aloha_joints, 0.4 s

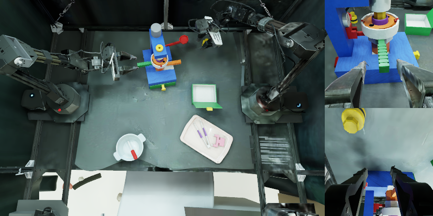R joints -58 9 20 35 56 -92, 281 -171 89, -13 47 -87, -96 -27 0, 39. L joints 41 -6 68 37 -52 -16, 153 138 129, 19 -95 -25, -98 -20 -1, 41. Camera -300 20 983, 27 -1 -96, 1 -100 1
[0.723, -0.100, 1.185, 0.643, -0.909, -0.272, 0.63, -1.011, 0.158, 0.356, 0.608, 0.971, -1.598, 0.61]

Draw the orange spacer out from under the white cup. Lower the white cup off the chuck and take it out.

[0.723, -0.100, 1.185, 0.643, -0.909, -0.272, 0.62, -0.957, 0.108, 0.491, 0.924, 0.878, -1.761, 0.62]
